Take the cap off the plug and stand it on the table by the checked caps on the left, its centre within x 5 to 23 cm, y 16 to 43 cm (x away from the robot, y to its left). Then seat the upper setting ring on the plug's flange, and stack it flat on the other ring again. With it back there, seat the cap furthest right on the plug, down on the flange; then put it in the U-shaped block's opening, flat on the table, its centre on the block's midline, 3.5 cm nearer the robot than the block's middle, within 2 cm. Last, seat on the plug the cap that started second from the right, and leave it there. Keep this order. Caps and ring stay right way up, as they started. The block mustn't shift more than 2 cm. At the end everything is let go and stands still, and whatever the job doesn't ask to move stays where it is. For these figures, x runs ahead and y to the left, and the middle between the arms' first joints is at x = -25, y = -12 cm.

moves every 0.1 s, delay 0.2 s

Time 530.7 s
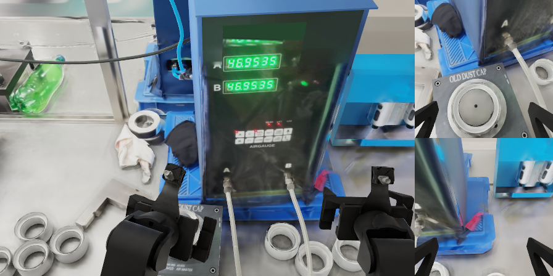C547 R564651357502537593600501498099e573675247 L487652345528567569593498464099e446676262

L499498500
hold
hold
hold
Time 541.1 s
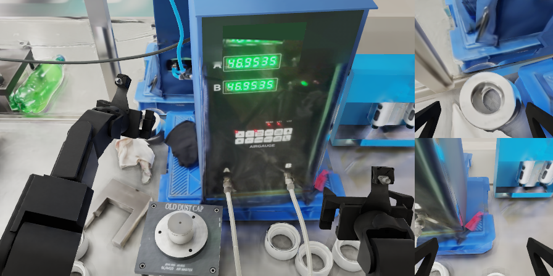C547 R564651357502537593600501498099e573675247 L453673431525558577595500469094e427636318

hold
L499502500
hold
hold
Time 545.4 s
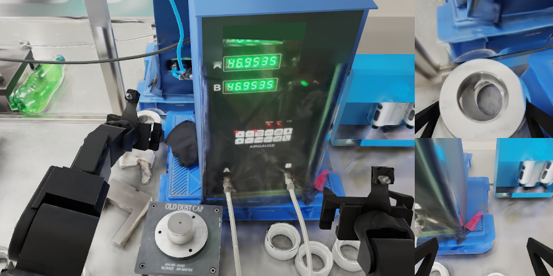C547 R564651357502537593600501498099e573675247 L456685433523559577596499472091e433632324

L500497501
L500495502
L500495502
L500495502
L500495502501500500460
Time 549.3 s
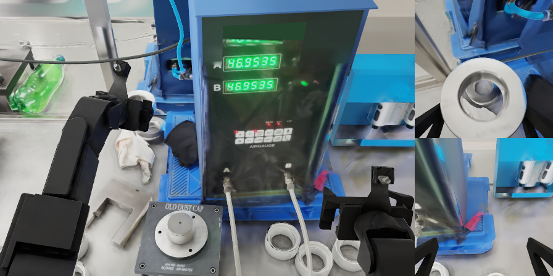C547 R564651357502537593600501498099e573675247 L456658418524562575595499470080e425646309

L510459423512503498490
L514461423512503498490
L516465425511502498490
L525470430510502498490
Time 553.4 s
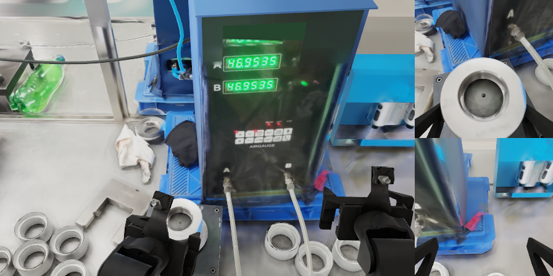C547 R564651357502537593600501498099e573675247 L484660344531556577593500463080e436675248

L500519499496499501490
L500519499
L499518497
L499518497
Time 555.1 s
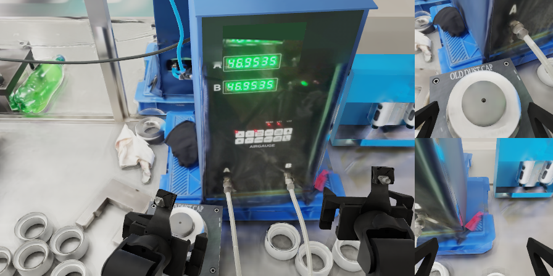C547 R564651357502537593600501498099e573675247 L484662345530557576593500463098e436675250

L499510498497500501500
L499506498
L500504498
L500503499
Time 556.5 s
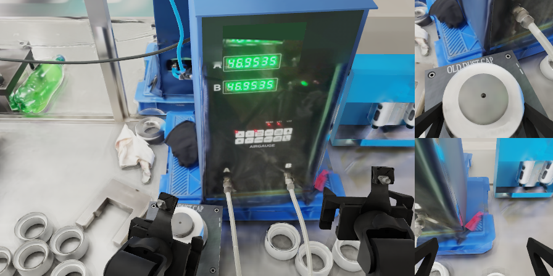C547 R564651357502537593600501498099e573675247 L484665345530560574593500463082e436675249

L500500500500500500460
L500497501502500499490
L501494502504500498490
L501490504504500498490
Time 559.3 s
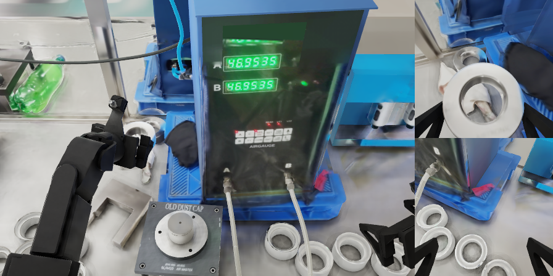C547 R579657345460558571585494553097e615654241 L456667408528559576594499466082e423654298

R524545495486478492500 L509517556499499499490
R517534500489484496500 L515510542
R514526500492491497500 L513502530
R508514500496496498500 L503490519
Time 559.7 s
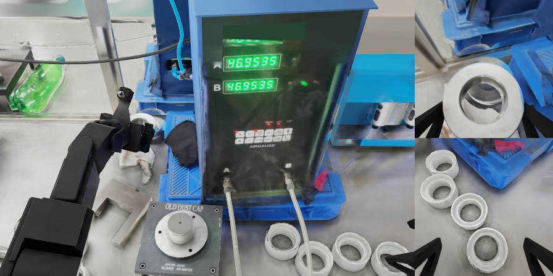C547 R586672341447572544562498578091e628640246 L456680427526562574595499468082e428643313

R505506501 L497480515503499500490
R504501501 L498478511504499500490
R504501501 L499478511504500500490
R504501501 L500477511504500499490
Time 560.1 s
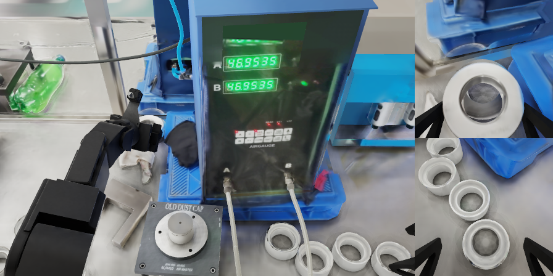C547 R587675341445573540559500581091e629638249 L458683429525563573595499468082e431638319

R503501501 L500478511504500499490
R502500501 L500478510505500499490
L501481509504500500490
L500486506503500500490
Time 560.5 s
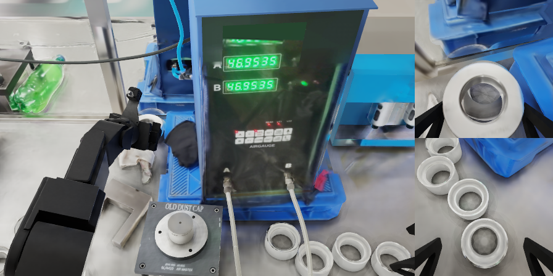C547 R588675341446574540559500581091e629638249 L457682430525563573595499468082e431637319

L500491504
L500495501
hold
hold
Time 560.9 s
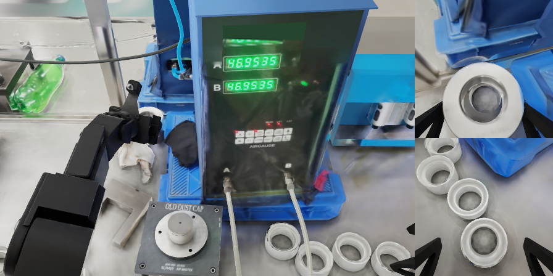C547 R588675341446574540559500581091e630638249 L458678431525561575595500468082e431636320

L500503499
L499503499
L499503499
L499503499
L500503499
L499503499
L499503499
L500503499
hold
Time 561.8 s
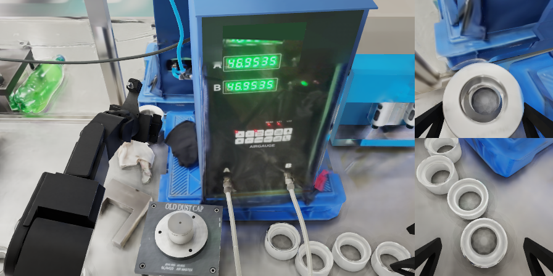C547 R588675341446574540559500581091e630638249 L458677432526561575595500468082e431636320

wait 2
L501507502
L501514504
L501515504
L506510504
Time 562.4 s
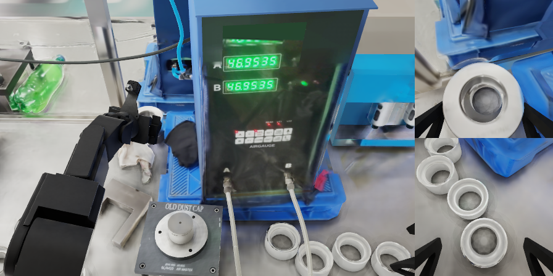C547 R588675341446574540559500581091e630638249 L457680432525560576595500469082e431636320

L508503505
L506505504
L504505501
L503505499
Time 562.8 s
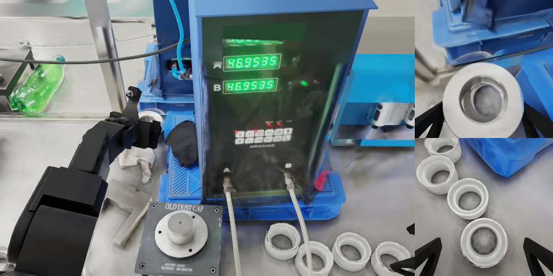C547 R588675341446574540559500581091e630638249 L457684433525560576595500469082e433632323

L504504498
L504505498
L504504498
L504505498
L504504498
L503504498
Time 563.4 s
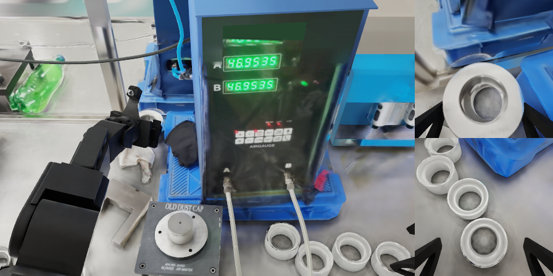C547 R588675341446574540559500581091e630638249 L457684434525560576595500469082e434630324

L502504498
L501504498
L501504498
L501504498
L501504498
L500504498
L500503498
L500503498
L500503498
hold
R498512502 L500500500500500500514
R497523505 L500499500500500500510
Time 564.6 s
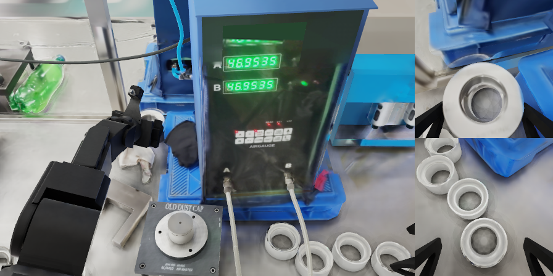C547 R588675341446574540559500581091e629638250 L458684434525560576595500469081e434630325

R494532504499501502495 L500499500500500500509
R490536501498500503495
R492528499498500503500 L496493503
R496517500 L496484506
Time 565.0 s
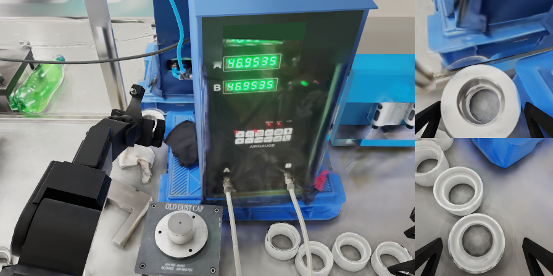C547 R589685343448575540559498581086e627641251 L459683434526560576595500468090e434630325

R496506501 L495474509
R495503501 L495463513
R494501501 L493450510503499499500
R494501501 L492444505503498498500
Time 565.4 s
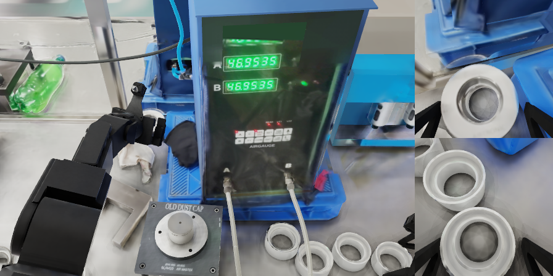C547 R589689343448576539559499581086e625644251 L459681434525563573594501467090e434630325

R494501501500500502495 L490436500505498498500
R494501501500500502495 L485443491502497498500
R495500500501500502491 L480455475502497499500
R498500500500500501494 L478460463503497499500
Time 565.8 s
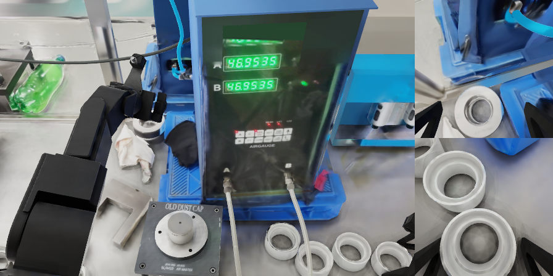C547 R588689343447575539559500581082e625644251 L460660433525564572595500467090e431634321

R500500499500500500460 L475476447503497499505
R499500499500500500460 L474486440503498499505
R500500500500501500460 L475491440503498500500
R499499500500500500460 L476490445502498500500
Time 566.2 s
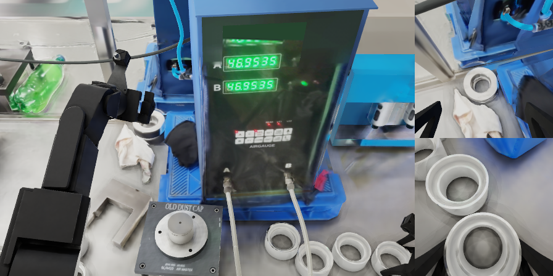C547 R587689343446574539559500581070e624645251 L454653414524565572595499469094e425646309

R499499500500500500460 L481488460503498500500
L483488473503498500500
L487492487
L489494496
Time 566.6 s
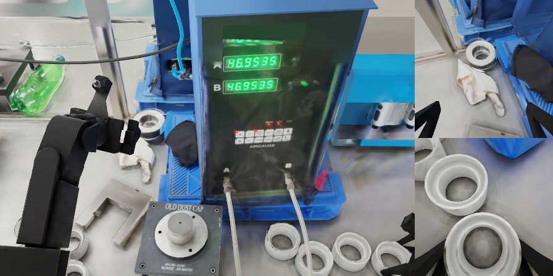C547 R588689343446574539559500581070e624645251 L450652399523565572596500470094e420655296

L489497500
L489497500
L489497500
L491497500
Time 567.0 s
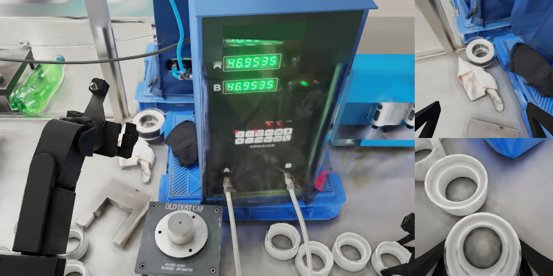C547 R588689343446575539559500581070e624645251 L449651396523565573595500470094e419656294

L496499500
hold
hold
hold
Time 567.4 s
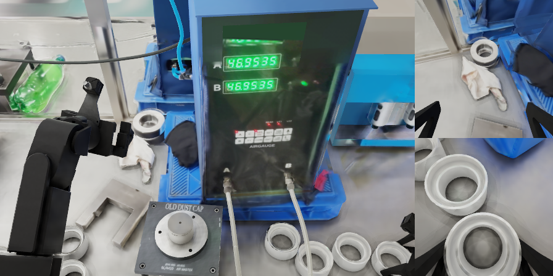C547 R588689343446575539559500581070e624644251 L447650397522564573596500471094e418656293

R500488500
R500476500
R499455501503499501490
R503437503504499500490
R500425503506498499490
R493420504506498499490
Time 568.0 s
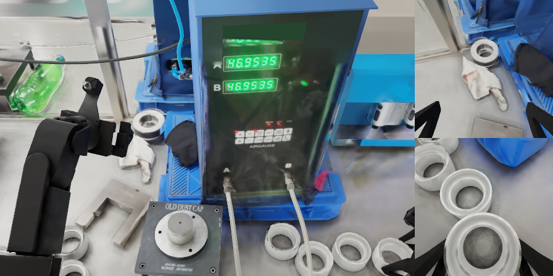C547 R586681342445574538561505579070e626642251 L447650397522564573596500472094e418656293

R471426505507497500490
R454434506508497500490
R432458501506496502490
R421475499506495503490
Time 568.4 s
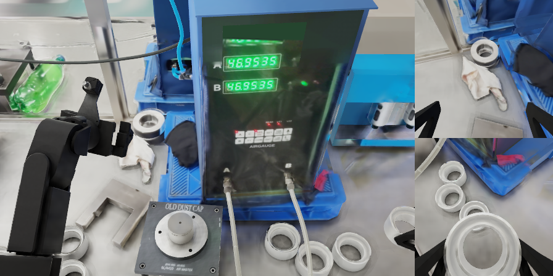C547 R582656343446573541563503578070e632634253 L447650397522564573596500472094e418656293

R415487499506495504490
R418488499506496504490
R420487500506496504490e464524539
R420487500506496504490e462520542
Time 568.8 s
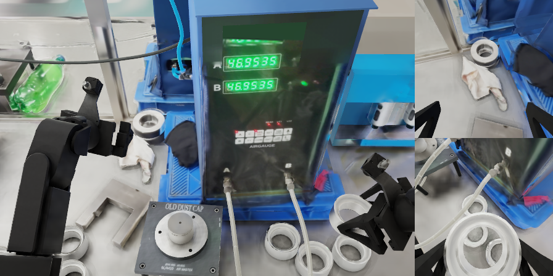C547 R555650344444571542562503579070e623643264 L447650397522564573596500472094e418656293

R422489499505496502490
R420489499504497504490
R418489498505496505490
R421491499505497504490e446511536
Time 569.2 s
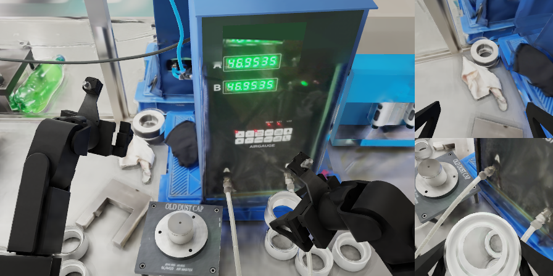C547 R526650346442569544562501579070e606653278 L447650397522564573596500472094e418656293

R427497500503498504490e450506532
R433504502503497502490
R449506502
R463505502
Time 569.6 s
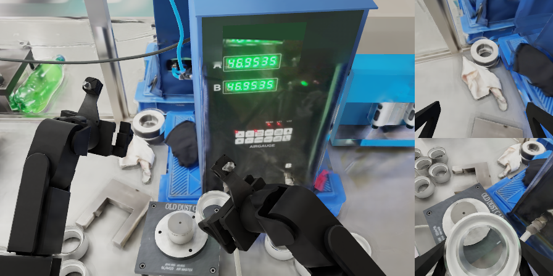C547 R497649345438564546560501580070e586660289 L447650396522564573596499472094e418656293

R484499505
R494496505
R498493504503500501490
R498493504503500501490
